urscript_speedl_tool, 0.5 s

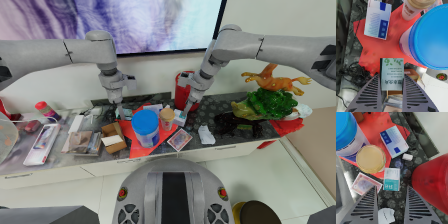R 98 562 481, -23 97 8, 30 -1 95, 76. L -238 550 437, -6 100 -6, 38 -3 -92, 60. Base. Head 0 51. Camera 705, 0 78 63, 100 0 0

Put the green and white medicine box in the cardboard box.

speedl(in_tool([0.003, 0.001, -0.002, 0.00, 0.00, -0.01]), a=5) # right
rq_move(90) # right
speedl(in_tool([-0.159, 0.065, 0.023, -0.03, -0.35, -0.09]), a=5) # left
rq_move(138) # left
set_base([0.000, 0.000, 0.000])
set_head([0.00, 0.00])
